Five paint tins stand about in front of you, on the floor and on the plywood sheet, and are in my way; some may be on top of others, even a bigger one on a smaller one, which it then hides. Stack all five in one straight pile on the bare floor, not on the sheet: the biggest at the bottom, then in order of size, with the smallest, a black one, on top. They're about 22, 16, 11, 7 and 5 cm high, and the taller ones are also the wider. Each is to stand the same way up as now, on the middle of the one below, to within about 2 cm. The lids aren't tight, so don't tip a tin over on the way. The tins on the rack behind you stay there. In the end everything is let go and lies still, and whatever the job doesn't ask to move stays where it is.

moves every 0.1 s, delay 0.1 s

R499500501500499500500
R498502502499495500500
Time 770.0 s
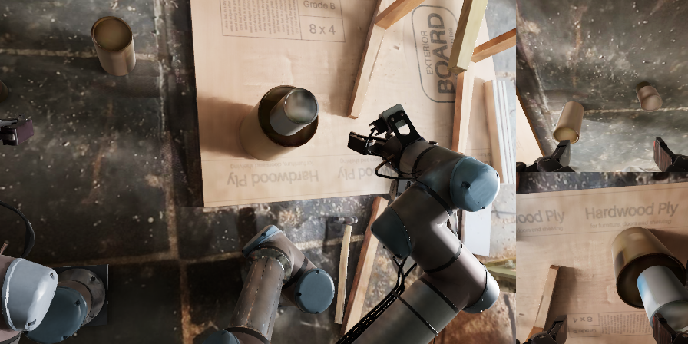C572 R614679302500588547400501498087 L432677297500586551400501497088

R495504505498489499500
R491507509497482499500
R487509513496475499500
R484512516495469499500
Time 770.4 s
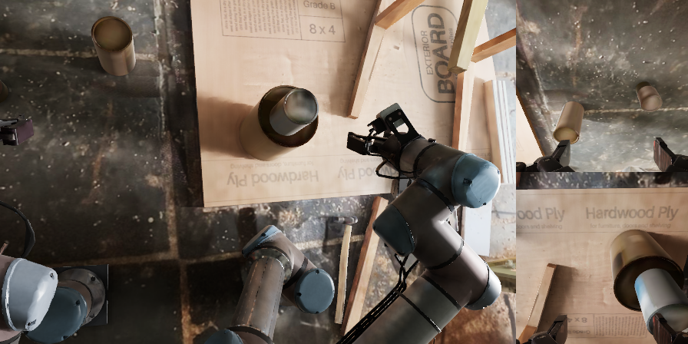C572 R613680303497589546400502490087 L432677297500586551400501497088

R480514518495464499500
R477516520496459499500
R475517521497455500500
R473518521498453500500
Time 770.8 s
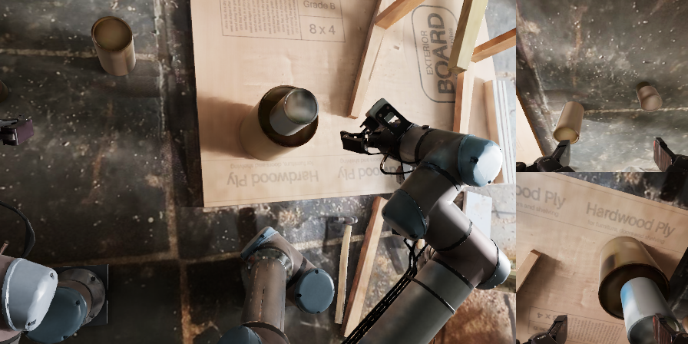C572 R609683307486591539407501463087 L432677297500586551400501497088

R472518521499452501500
R471518520500453502500
R471517519501454503500
R472516517502457504500
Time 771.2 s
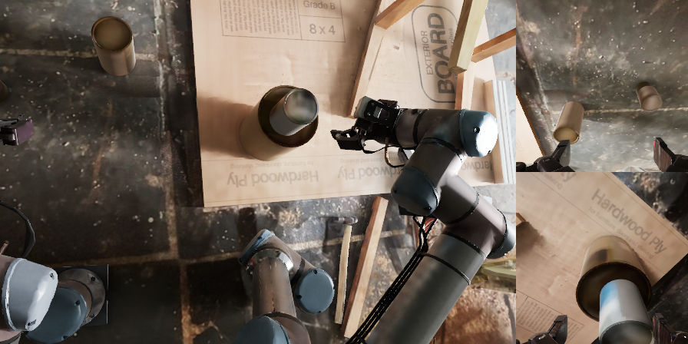C572 R603687311473591531425501434087 L432677297500586551400501497088

R474515516502461505500
R477513513503467505500
R481511511502473504500
R486508508502480503500
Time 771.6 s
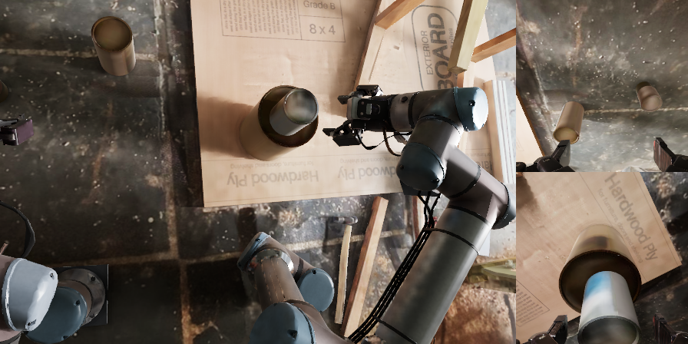C572 R597691316460590520455500411087 L432677297500586551400501497088

R491505505501487502500
R495503503501493501500
R497501502501496501500
hold
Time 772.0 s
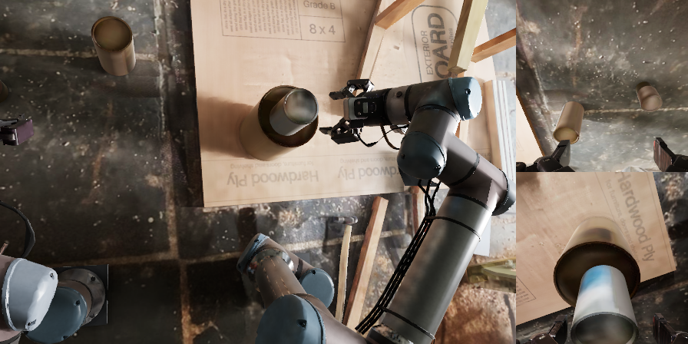C572 R594693317456589515467500405087 L432677297500586551400501497088

hold
hold
hold
hold
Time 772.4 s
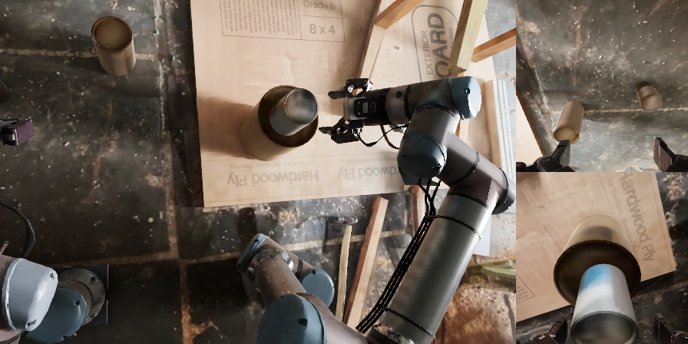C572 R594693317455588515469500405087 L432677297500586551400501497088

hold
L504500503500502500500
L515499510499507500500
L534498521498515500500
L557497533497525499500
L582496545496535499500
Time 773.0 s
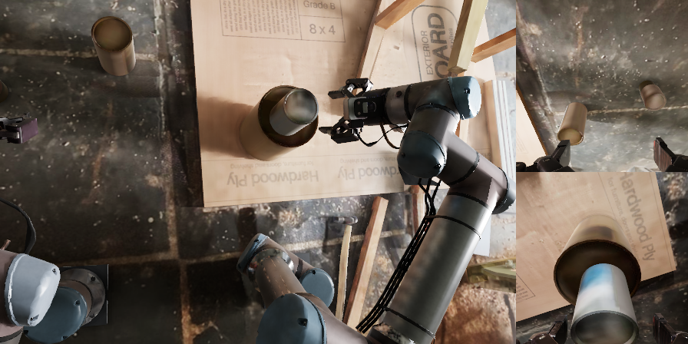C572 R594693317455588515469500405087 L435677299502586550400501502088

L606497554495545498500
L629499559496554497500
L606499547497544497500
L620502546498548496500
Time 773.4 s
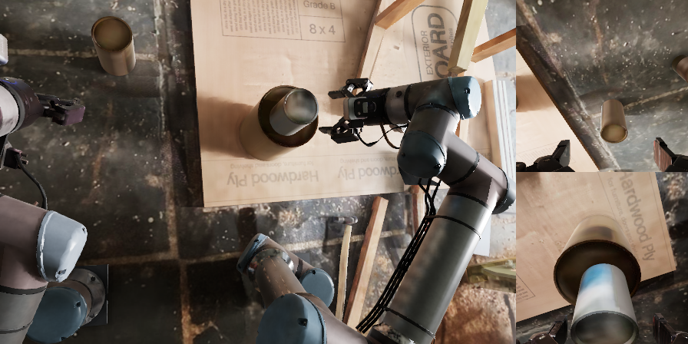C572 R594693317455588515469500405087 L458677311519588543407503536088

L634506544500553495500
L610505534500543495500
L628509533502549494500
L642513529503553491500
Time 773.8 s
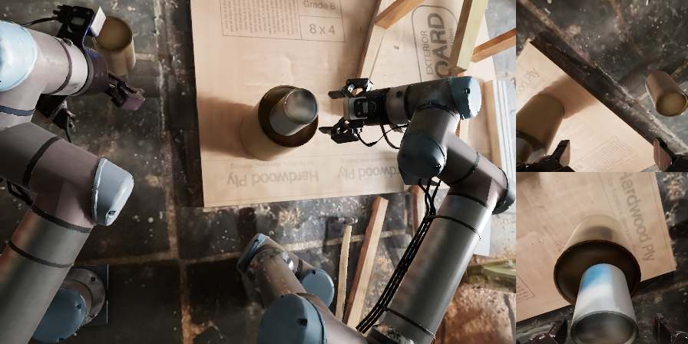C572 R594693317455588515469500405087 L483677320535588532425506566088

L615512521503543493500
L630516517504547490500
L637521511505549488500
L610517506504539490500
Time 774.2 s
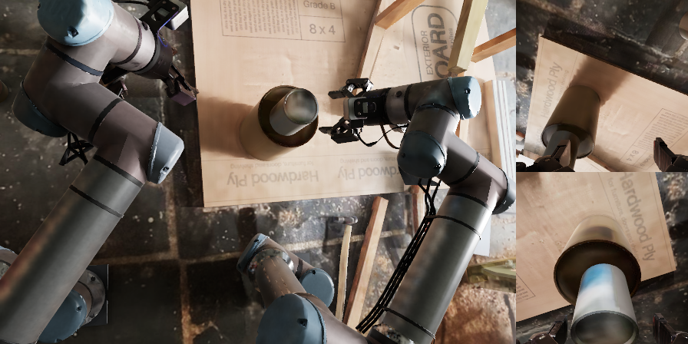C572 R594693317456588515469501405087 L517681327552584514461509592088

L617521501505542488500
L617524496506542487500
L619527491506542486500
L612527488506540485500
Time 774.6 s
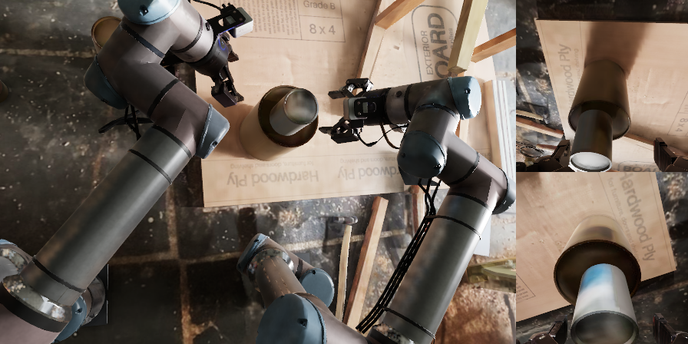C572 R594693317456588515469501405087 L545686328562579497496507600088

L596525487505534487500
L572519488504525489500
L547513492503516493500
L527507495502510496500
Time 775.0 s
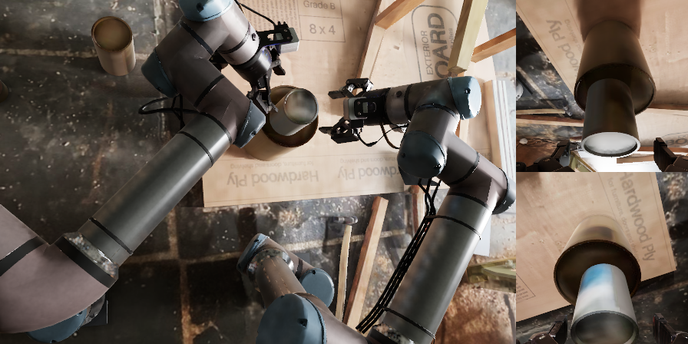C572 R594693317456588515469501405087 L569692325567572481525502597088

L514503497501505498500
L507501499
L504500499
L502500499
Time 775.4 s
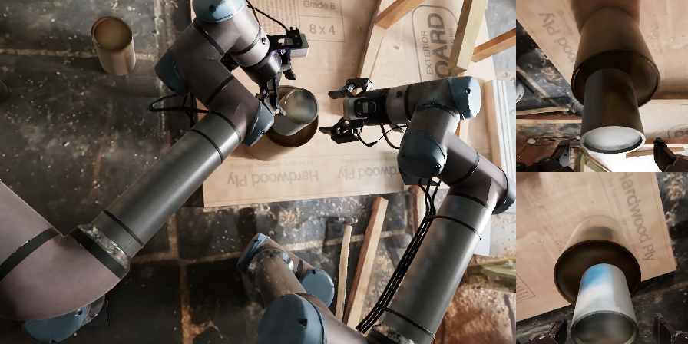C572 R594693317455588515469501405087 L573693324567571478531500595088

hold
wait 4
R500505500 L500505501
R499510501 L500511501
R499515501 L500516501
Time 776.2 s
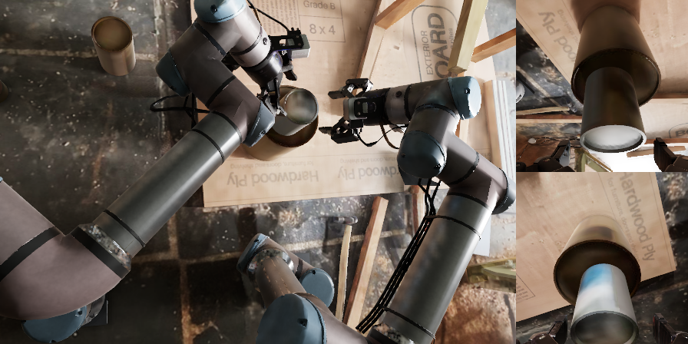C572 R594693317455588515469500405087 L574693324567570478532500595088

R498518502 L500520501
R498520502 L500522502
R498521502 L500523502
R498521502 L501523502
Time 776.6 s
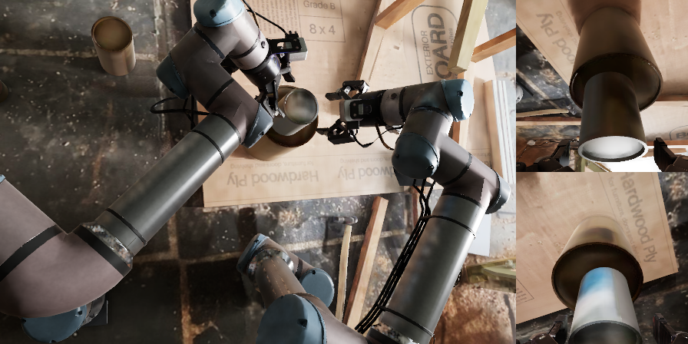C572 R593697318455588515469500405087 L574697324567570478532500595088

R498522502 L500523502
R497522503 L501523501
R496521503 L501523501
R493519504 L505521500
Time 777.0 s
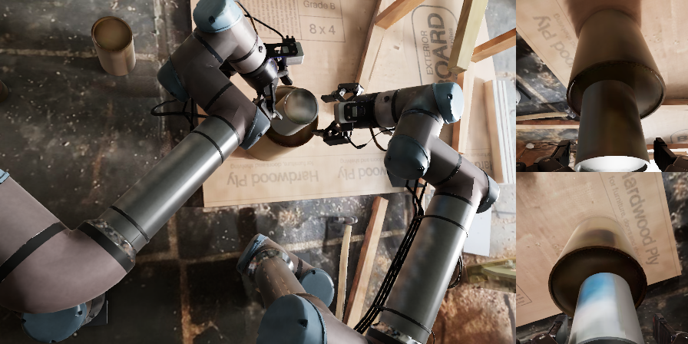C572 R593702318455588515469500405087 L574703324567570478532500595088

R490516505 L508519499
R491512504 L508514498
R490508504 L509510498
R490505504 L509506497
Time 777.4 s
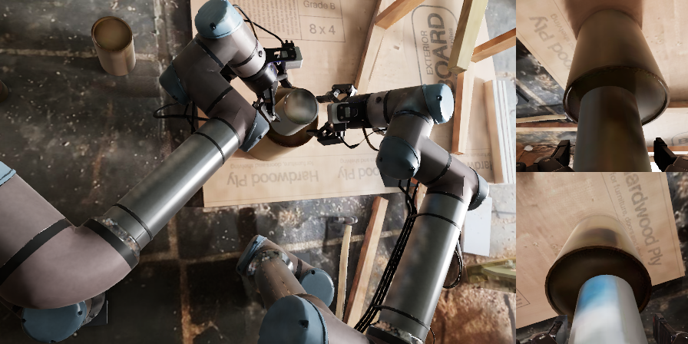C572 R591706319455588515469500405087 L576707324567570478532500595088

R491503503 L508504498
R492501503 L507503498
R494501502500500500494 L505502499500500500494
R496500501500500500494 L503501499500500500494
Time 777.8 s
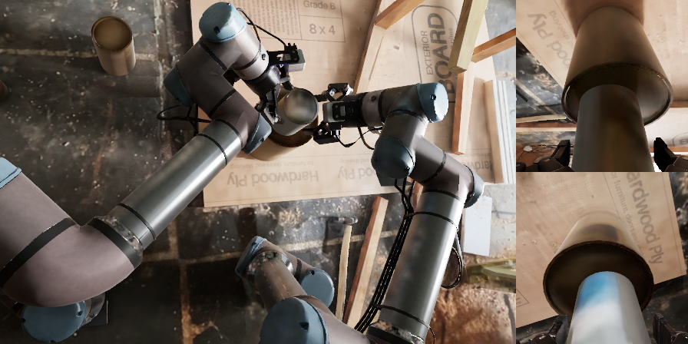C572 R589707320455588515469500405087 L578708323567570477532500595088

R498500501500500500488 L502500500500500500488
R499500500500500500488 L501499500500500500488
R499499500500500500484 L501499500500500500485
R499499500500500500487 L500499500500500500487
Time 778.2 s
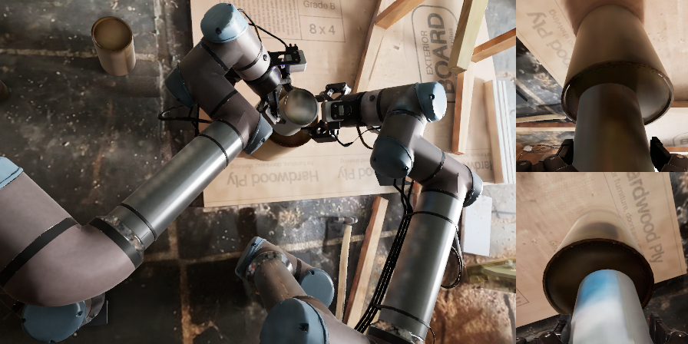C572 R589707320456588515468501405081 L578708323567570477532500595082

R499498500499500500460 L500498500500500500460
R499496500499500500460 L500496500500500500460
R499490500499500500460 L500490500500500500460
R499484500 L500484500
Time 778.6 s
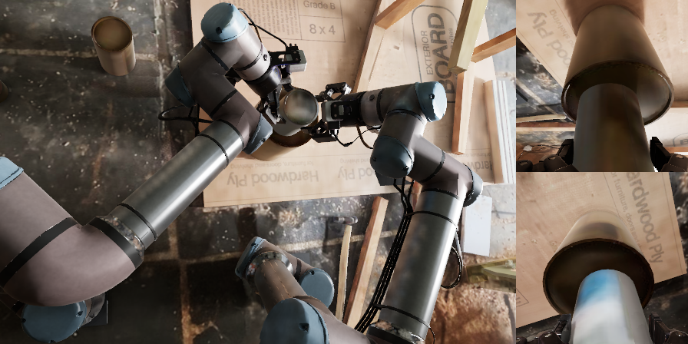C572 R589707320456588515468500405080 L578708323567571477532501595081

R499476500 L500475500
R499469500 L500469500
R499474500 L500473500
R499480500 L500480500
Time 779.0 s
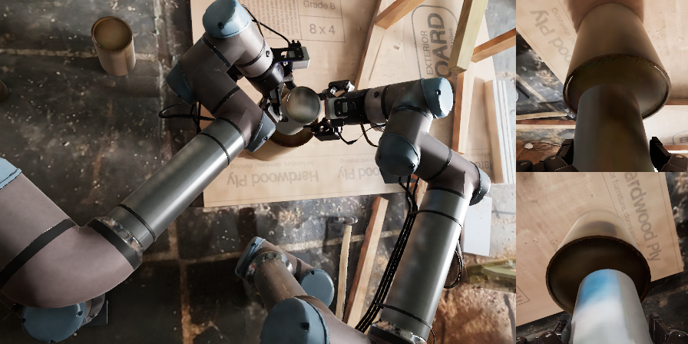C572 R589702320456588514468500405080 L579704323567571477532501595081

R499488500 L500487500
R499493500 L500492500
R499495500 L500495500
R498497500 L500496500
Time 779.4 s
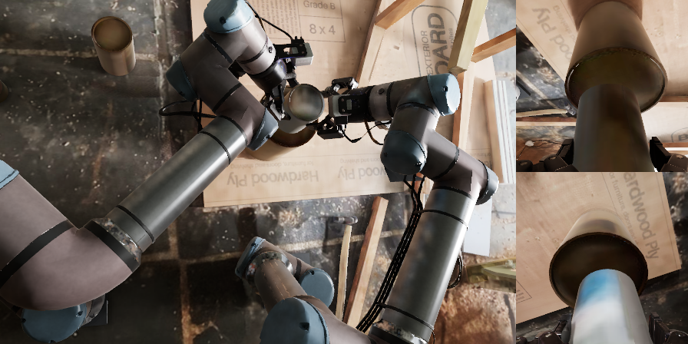C572 R589699320456589514468500405080 L579700323567571477532501595081

R498497500 L500497500
R498498500 L499497500
R498498500 L499497500
R496498496 L497497496
R494498493 L494497492
R490498488 L491497488
R488498484 L488498484
R486498482 L487498482
